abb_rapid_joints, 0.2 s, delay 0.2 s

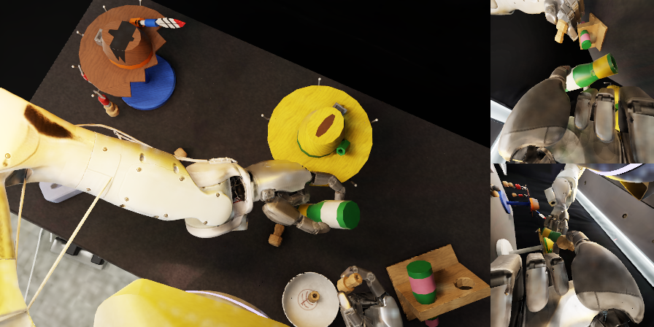R joints -3 -69 41 109 -34 -3 40, 283 -136 175, 12 93 35, -83 -10 55, 26, tips -43 -77 194, -40 -112 198, -22 -78 100, -2 -81 93, 16 -87 81. L joints 98 -40 -35 113 -35 -33 -2, 379 -56 214, -16 -88 -45, 96 -4 -27, 44, tips -47 70 193, -46 129 199, -20 79 100, 0 81 94, 18 85 83. Camera 246 37 955, 20 10 -98, 45 -90 0
T_ROB_R: MoveAbsJ [-2.7,-69.0,40.7,109.3,-34.4,-3.2,39.5], vmax, fine, tool0;
T_ROB_R: g_MoveTo 25.8;
T_ROB_R: Set_thumb [-42.7,-76.5,194.5];
T_ROB_R: Set_index [-39.9,-112.1,197.9];
T_ROB_R: Set_middle [-21.8,-78.0,99.6];
T_ROB_R: Set_ring [-1.6,-80.8,92.9];
T_ROB_R: Set_little [16.2,-87.5,81.2];
T_ROB_L: MoveAbsJ [98.1,-39.8,-34.9,112.8,-35.3,-32.7,-2.0], vmax, fine, tool0;
T_ROB_L: g_MoveTo 44.0;
T_ROB_L: Set_thumb [-47.0,69.7,192.5];
T_ROB_L: Set_index [-46.4,128.8,198.8];
T_ROB_L: Set_middle [-19.6,78.7,100.3];
T_ROB_L: Set_ring [-0.1,80.6,93.7];
T_ROB_L: Set_little [18.3,85.1,82.7];

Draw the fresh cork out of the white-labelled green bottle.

T_ROB_R: MoveAbsJ [-14.3,-68.6,51.6,110.0,-37.2,-0.8,39.4], vmax, fine, tool0;
T_ROB_R: g_MoveTo 0.0;
T_ROB_R: Set_thumb [-42.9,-76.1,194.6];
T_ROB_R: Set_index [-39.9,-112.0,197.9];
T_ROB_R: Set_middle [-21.8,-78.1,99.5];
T_ROB_L: MoveAbsJ [108.3,-41.8,-53.1,113.2,-63.7,-29.5,-0.3], vmax, fine, tool0;
T_ROB_L: g_MoveTo 0.0;
T_ROB_L: Set_thumb [-47.0,69.6,192.5];
T_ROB_L: Set_index [-46.1,128.3,198.7];
